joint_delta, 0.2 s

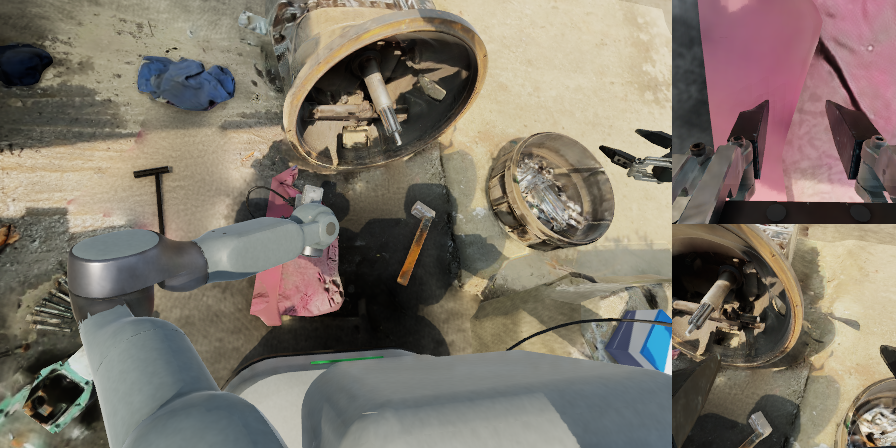R joints -133 28 103 113 64 -35 -33, 419 -456 549, 75 30 -59, 37 -93 0, 101. L joints 24 -62 61 -82 -104 22 -57, 372 93 46, 22 5 -97, -18 -98 -10, 38. Camera 150 196 1028, 22 -23 -95, -6 -97 22

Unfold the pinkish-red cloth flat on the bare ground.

L502497501510503498506500
